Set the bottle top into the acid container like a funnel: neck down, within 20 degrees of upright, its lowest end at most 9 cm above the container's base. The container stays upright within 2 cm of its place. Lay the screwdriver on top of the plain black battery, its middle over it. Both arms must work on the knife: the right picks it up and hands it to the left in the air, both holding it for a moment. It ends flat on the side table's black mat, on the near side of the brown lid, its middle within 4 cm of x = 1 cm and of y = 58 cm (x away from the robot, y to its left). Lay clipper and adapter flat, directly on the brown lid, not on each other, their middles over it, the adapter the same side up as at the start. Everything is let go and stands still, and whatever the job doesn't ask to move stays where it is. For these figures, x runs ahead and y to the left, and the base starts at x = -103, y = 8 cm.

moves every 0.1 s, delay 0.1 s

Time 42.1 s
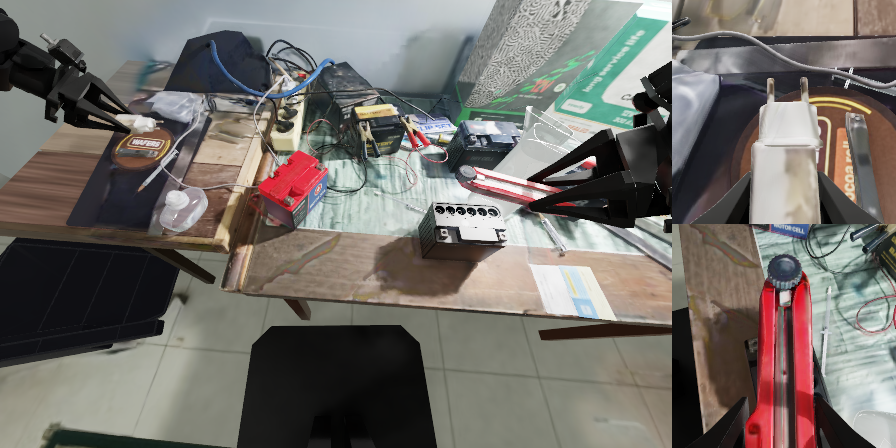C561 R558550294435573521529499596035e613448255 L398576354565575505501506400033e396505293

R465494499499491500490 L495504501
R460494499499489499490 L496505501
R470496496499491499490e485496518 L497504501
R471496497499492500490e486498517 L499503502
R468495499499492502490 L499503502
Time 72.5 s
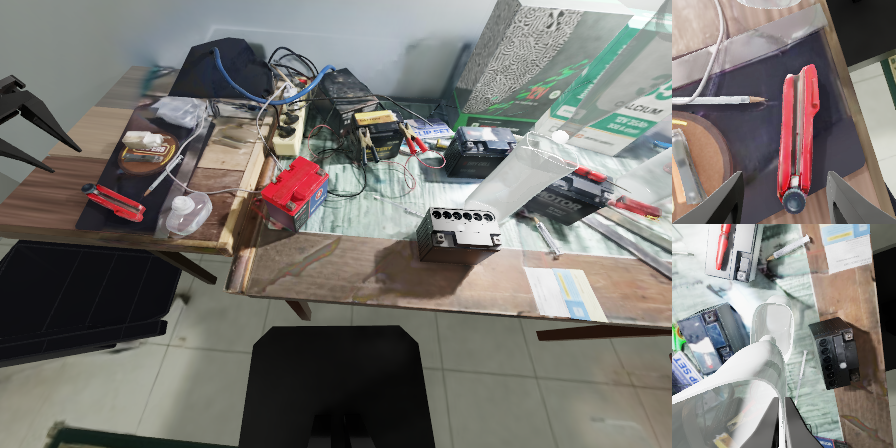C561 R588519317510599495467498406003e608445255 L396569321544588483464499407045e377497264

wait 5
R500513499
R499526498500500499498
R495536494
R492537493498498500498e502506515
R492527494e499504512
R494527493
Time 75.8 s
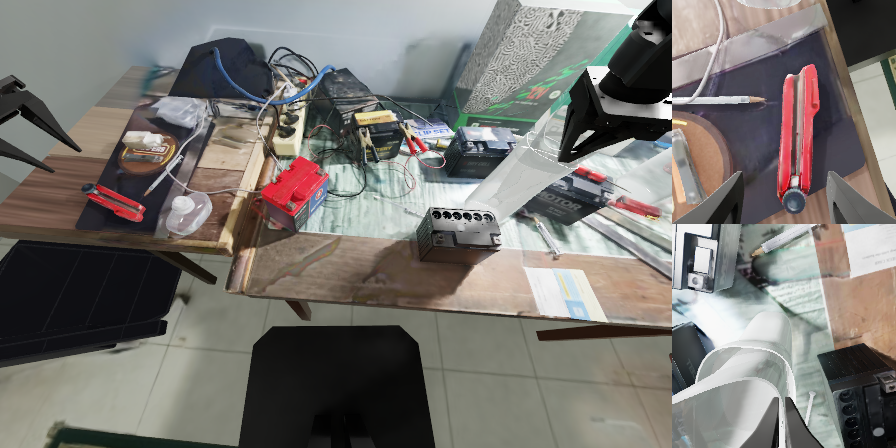C561 R586558315512599494467499406003e612458272 L396569321544588483464499407045e377497264

hold
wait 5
R500499500500500499514
R500498500500500499511
R500498500500500499508
hold
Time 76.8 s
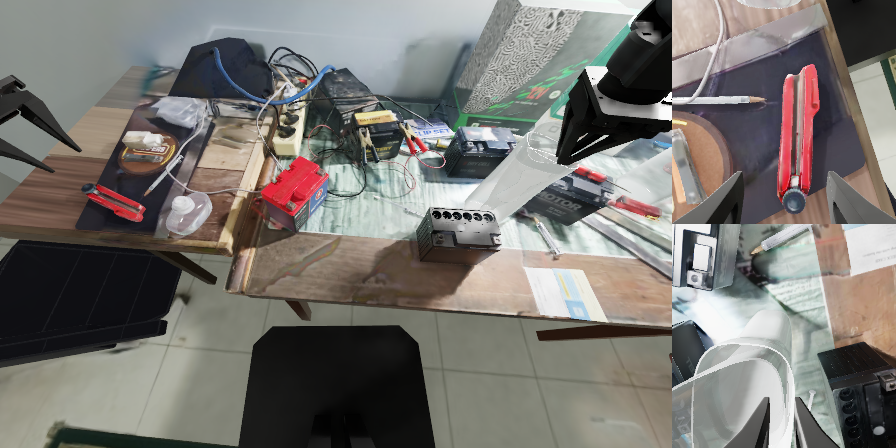C561 R586559315512599495467499406013e612458272 L396569321544588483464499407045e377497264

hold
hold
hold
hold
R499488500
R498478501
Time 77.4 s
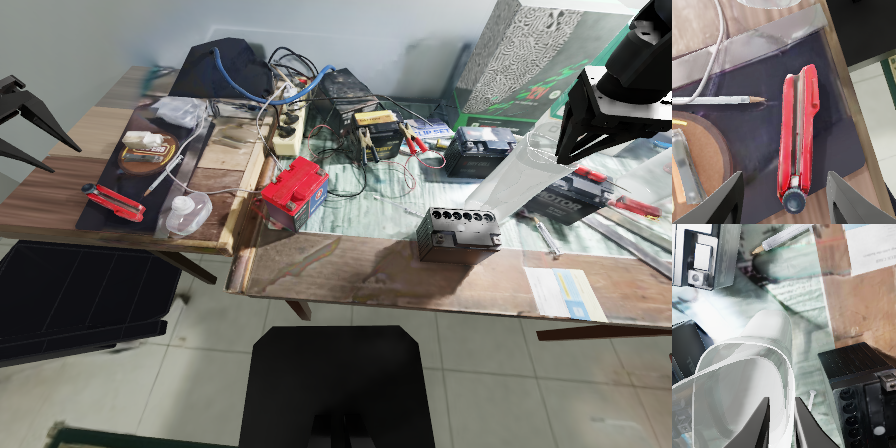C561 R586558315513599494467498406013e612457271 L396569321544588483464499407045e377497264

R498463503
R499453506
R502457509504501500500
R503465509503501500500
R503480506
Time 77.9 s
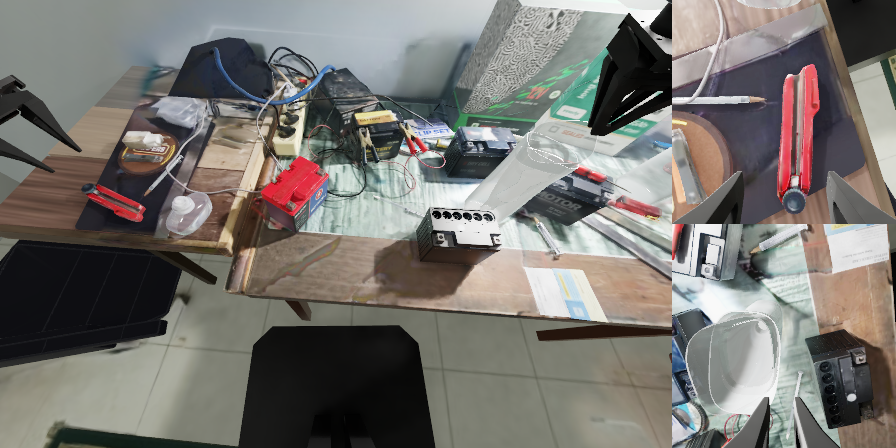C561 R584543314512599493469497405013e609451265 L396569321544588483464499407045e377497264

R504489506503502500500
R504495504
R504495503
R503495502
R503495503
R503495503
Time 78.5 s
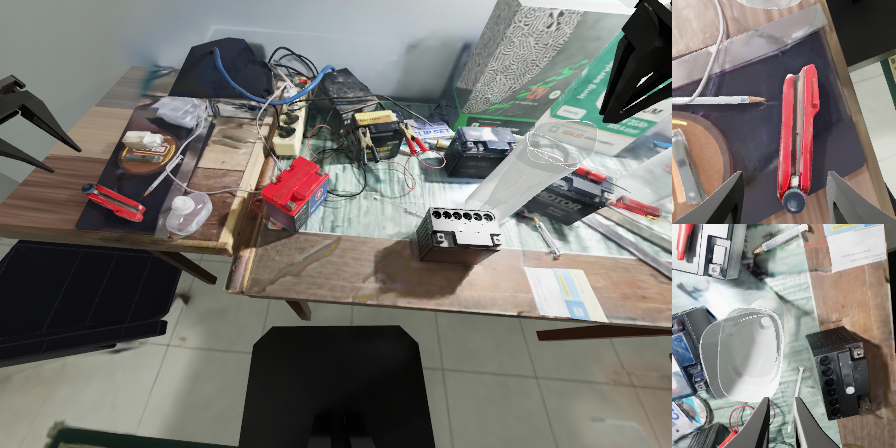C561 R584541315512599494468498405013e609450263 L396569321544588483464499407045e377497264

R502497502
R501498501
hold
hold
hold
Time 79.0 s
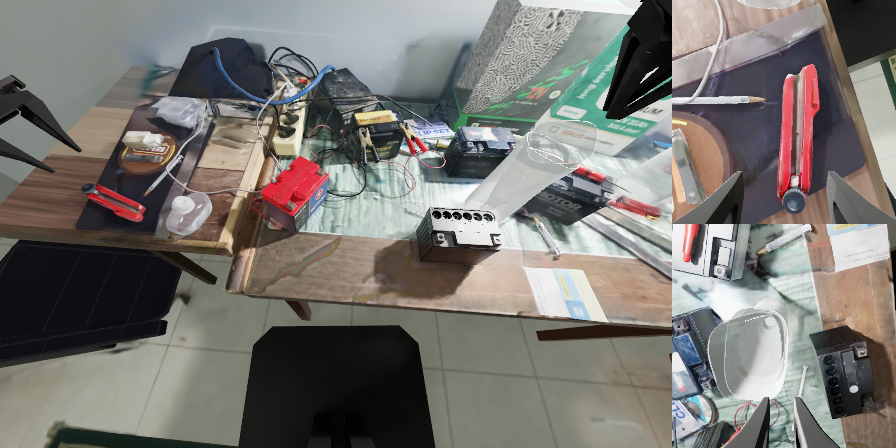C561 R585540315512599495468499405013e609450263 L396569321544588483464499407045e377497264

hold
hold
hold
hold
hold
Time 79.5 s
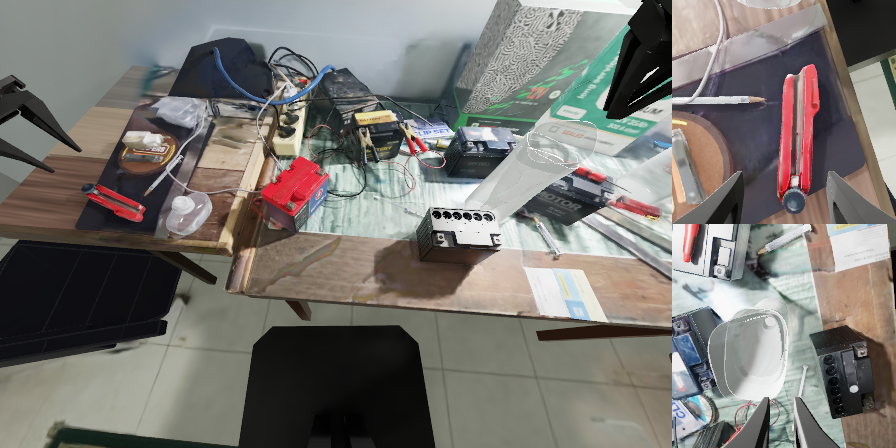C561 R585540315512599495468499405013e609450263 L396569321544588483464499407045e377497264

hold
hold
hold
hold
hold
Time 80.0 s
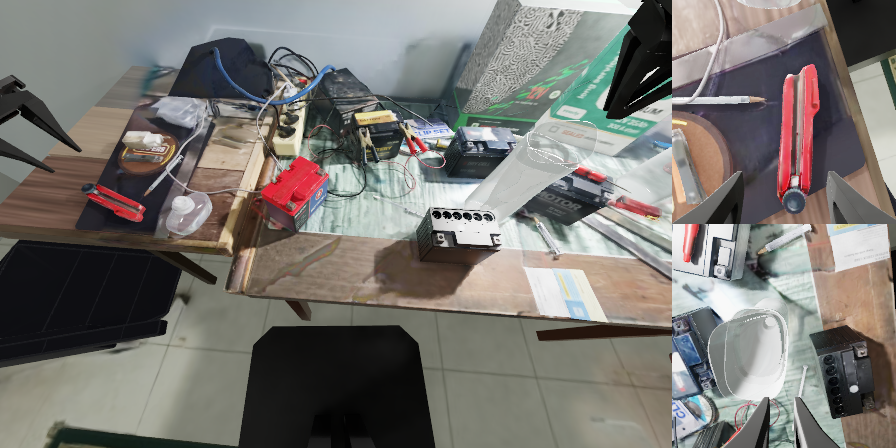C561 R585540315512599495468499405013e609450263 L396569321544588483464499407045e377497264

done
